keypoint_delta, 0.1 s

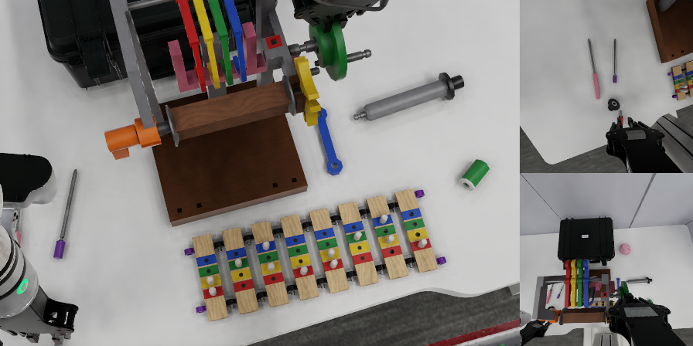R 66 551 348, -5 99 15, 96 0 28, 8. L -230 765 93, -1 99 -17, 100 0 -7, 22. Camera 822, 0 94 34, 100 0 0

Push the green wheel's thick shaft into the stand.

R498500499508500503493500499 L500500500505500500496500500
